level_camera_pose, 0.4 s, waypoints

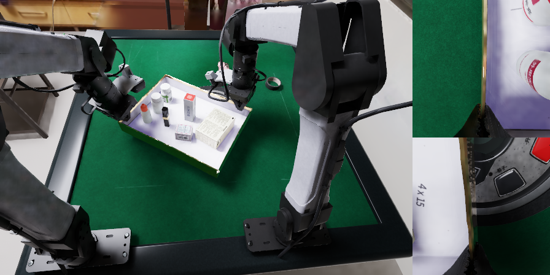R 136 485 433, 12 99 -8, 48 1 88, 3. L -196 492 381, 14 97 18, 88 -4 -47, 3. Camera 557, 6 84 55, 100 -7 0
R534621358512599492548501588003 L451623345514597518588496453003

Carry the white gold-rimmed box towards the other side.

R542621383515599498495503600001 L474621334497596526600500510000
